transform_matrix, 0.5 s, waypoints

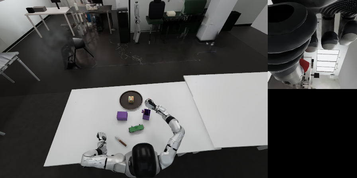R 458 -107 265, 98 -9 -15, -9 -100 2, 14, tips -5 -87 128, -7 -113 129, 4 -79 86, 19 -84 84, 33 -87 74. L 222 334 45, 3 50 -86, 100 -6 0, 13, tips -10 83 132, -12 109 132, -1 79 85, 14 83 83, 28 83 77. Camera -73 42 1062, 64 -2 -77, -6 -100 -2
right matrix: 0.146 -0.093 0.985 0.458 0.006 -0.996 -0.094 -0.107 0.989 0.020 -0.145 0.265; gripper: 0.014; thumb: -0.005 -0.087 0.128; index: -0.007 -0.113 0.129; middle: 0.004 -0.079 0.086; ring: 0.019 -0.084 0.084; little: 0.033 -0.087 0.074
left matrix: 0.057 0.998 0.031 0.222 0.862 -0.065 0.503 0.334 0.504 -0.002 -0.864 0.045; gripper: 0.013; thumb: -0.010 0.083 0.132; index: -0.012 0.109 0.132; middle: -0.001 0.079 0.085; ring: 0.014 0.083 0.083; little: 0.028 0.083 0.077

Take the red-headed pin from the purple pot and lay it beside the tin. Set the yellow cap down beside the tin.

right matrix: 0.426 0.399 0.812 0.352 0.322 -0.906 0.276 -0.033 0.846 0.144 -0.514 0.202; gripper: 0.000
left matrix: 0.058 0.998 0.032 0.222 0.863 -0.066 0.502 0.335 0.502 -0.002 -0.865 0.045; gripper: 0.000
